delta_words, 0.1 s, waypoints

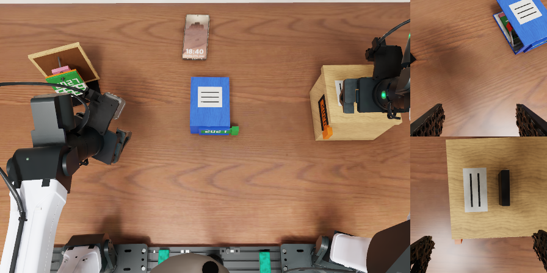R 342 663 326, 1 92 38, 100 -2 2, 93. L -194 686 259, 30 79 54, 90 -4 -44, 60. Camera 883, 0 94 34, 100 0 0

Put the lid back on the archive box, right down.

R left 11 up 3 near 13 tipaway 1 tipleft 1 open 1 L right 0 tipaway 0 close 1
